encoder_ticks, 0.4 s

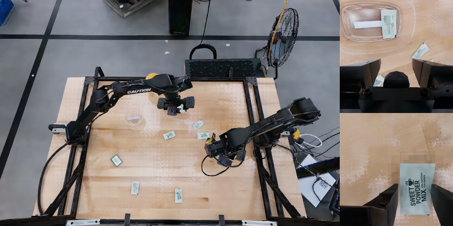R joints 19 87 44 -47 0 -53, -65 -244 36, 2 0 -100, 33 94 1, 33. L joints 20 134 118 -58 11 116, 138 -45 86, -10 -33 -94, -13 -93 34, 55. Camera -302 6 1020, 41 0 -91, 1 -100 0
2259,3035,2554,1509,2050,1443,33,2276,3578,3394,1388,2174,3371,55

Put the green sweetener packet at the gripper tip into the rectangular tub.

2259,3035,2554,1509,2050,1443,27,2052,3512,3245,1406,2140,3139,56
